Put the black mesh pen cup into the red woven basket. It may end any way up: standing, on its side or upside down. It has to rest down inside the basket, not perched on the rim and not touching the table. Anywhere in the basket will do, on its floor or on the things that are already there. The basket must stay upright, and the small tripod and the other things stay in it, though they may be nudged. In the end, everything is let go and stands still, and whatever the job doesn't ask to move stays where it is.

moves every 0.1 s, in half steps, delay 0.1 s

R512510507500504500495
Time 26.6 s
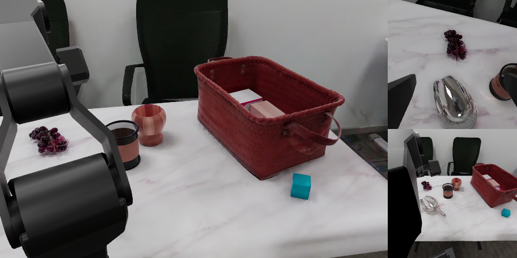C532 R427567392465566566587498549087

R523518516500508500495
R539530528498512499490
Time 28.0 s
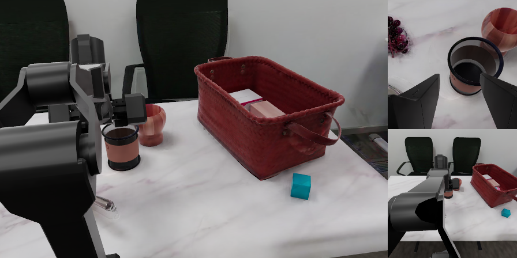C532 R451596413485569571598500520039

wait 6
R494508513
R491520526
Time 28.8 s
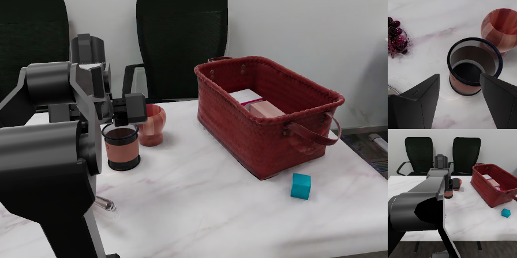C532 R451596414485569571598500520039

R484532541
R483532548
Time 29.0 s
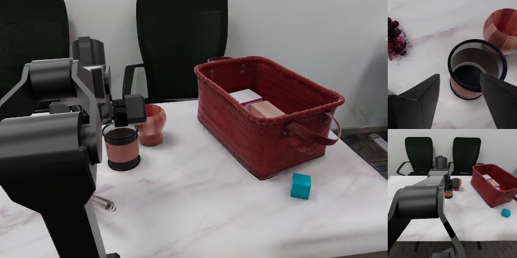C532 R450599417485569571598500520039

R484538550
R485538545
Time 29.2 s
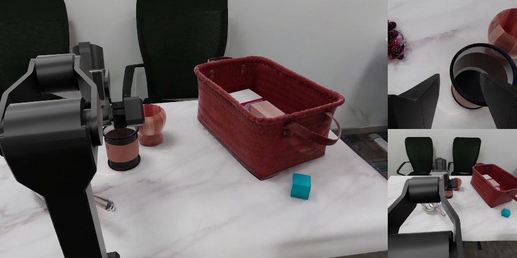C532 R448603422485569571598500521039

R490536536
R492534528
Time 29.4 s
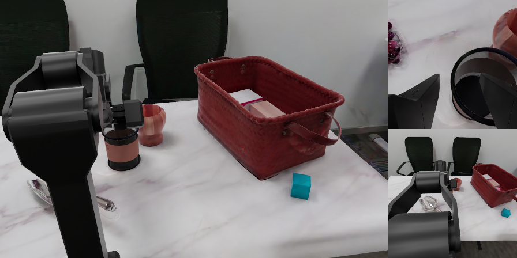C532 R447607426485569571598500520039

R496528517500500500490
R498520512500500500491
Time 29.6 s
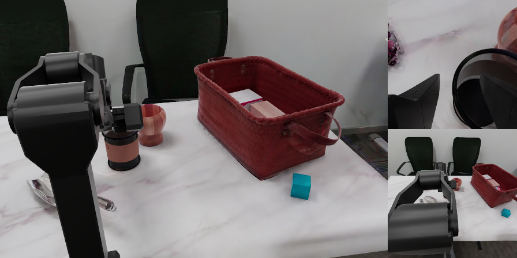C532 R446610428485569571598500521035

R499510507500500500469
R499508502498500499472
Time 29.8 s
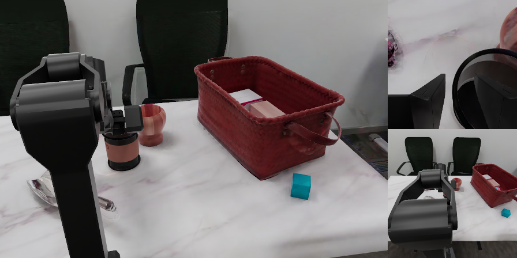C532 R446612429485569571598500520023

R500502500500500500483
hold
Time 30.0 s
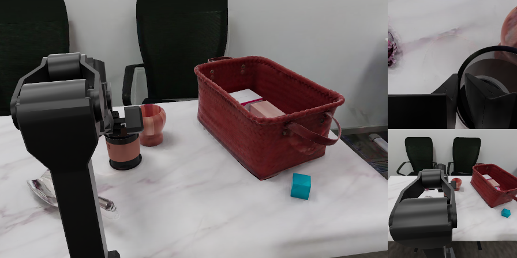C532 R446612429485569571598500520005

hold
hold
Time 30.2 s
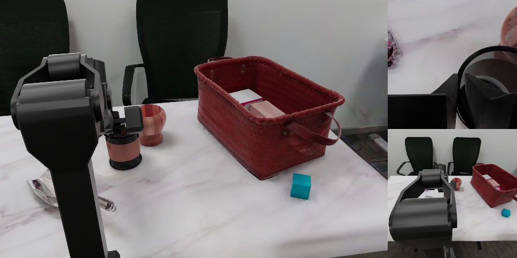C532 R446612430485569571598500520005

hold
R498482499
R500464497
